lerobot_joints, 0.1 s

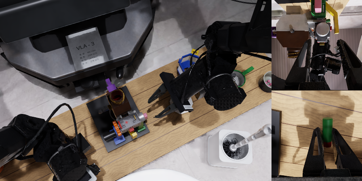R joints 32 124 -58 -31 -24 -4, 317 -119 198, 23 7 -97, 36 -93 2, 12. L joints -18 111 -32 -51 -35 -111, 270 114 294, 9 -76 -65, 100 8 5, 38. Camera 427 4 912, -33 12 -94, 34 94 0
{"right_j1.pos": 31.8, "right_j2.pos": 123.7, "right_j3.pos": -58.3, "right_j4.pos": -30.6, "right_j5.pos": -23.8, "right_j6.pos": -3.6, "right_grip.pos": 12, "left_j1.pos": -17.8, "left_j2.pos": 110.8, "left_j3.pos": -32.3, "left_j4.pos": -51.0, "left_j5.pos": -34.8, "left_j6.pos": -111.4, "left_grip.pos": 37}

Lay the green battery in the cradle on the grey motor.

{"right_j1.pos": 36.9, "right_j2.pos": 115.2, "right_j3.pos": -57.9, "right_j4.pos": -20.3, "right_j5.pos": -26.6, "right_j6.pos": -6.5, "right_grip.pos": 0, "left_j1.pos": -17.8, "left_j2.pos": 110.8, "left_j3.pos": -32.3, "left_j4.pos": -51.0, "left_j5.pos": -34.8, "left_j6.pos": -111.4, "left_grip.pos": 37}
